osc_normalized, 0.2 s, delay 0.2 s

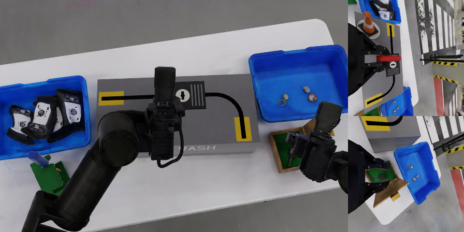R 402 -343 100, 44 -24 -87, -46 -89 0, 37. L 530 25 225, 64 -13 -76, -20 -98 0, 21. Camera 139 71 1118, 36 -6 -93, -16 -99 0

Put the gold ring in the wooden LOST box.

[0.101, -0.007, 0.066, 0.000, -0.014, 0.054, 0.28, -0.076, 0.094, 0.015, -0.002, 0.005, -0.017, 1.00]
